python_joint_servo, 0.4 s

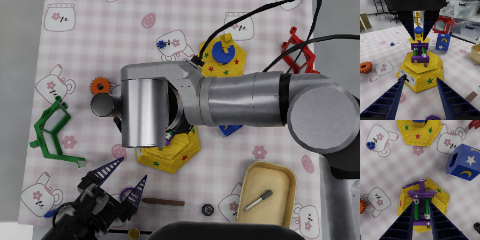R joints -108 -19 94 -84 -86 75 37, 365 34 105, 25 -17 -95, -57 -82 0, 28. L joints -23 72 -98 -130 -84 58 -28, 242 119 89, 78 -56 -28, -59 -81 0, 62. Camera 162 15 968, 21 1 -98, 3 -100 0
right.servo_j([-1.885, -0.329, 1.639, -1.472, -1.500, 1.308, 0.644])
right.gripper.move(0.028)
left.servo_j([-0.399, 1.262, -1.719, -2.263, -1.460, 1.013, -0.480])
left.gripper.move(0.062)

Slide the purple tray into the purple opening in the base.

right.servo_j([-1.915, -0.287, 1.680, -1.482, -1.452, 1.341, 0.713])
right.gripper.move(0.030)
left.servo_j([-0.399, 1.262, -1.718, -2.263, -1.460, 1.012, -0.480])
left.gripper.move(0.063)
